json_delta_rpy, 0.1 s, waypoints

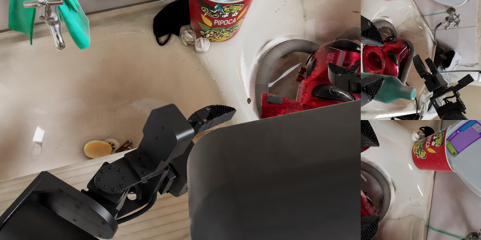R 372 -333 140, 79 22 -57, 26 -96 -1, 105. L 250 -62 206, 31 -88 -36, -94 -34 3, 53. Camera 55 86 751, 39 -10 -91, -25 -97 0

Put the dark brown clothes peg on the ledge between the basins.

{"left": {"position": {"x": 10.3, "y": 16.6, "z": -11.2}, "rotation": {"roll": 2.3, "pitch": 0.5, "yaw": 3.0}, "grip": 0.49}}
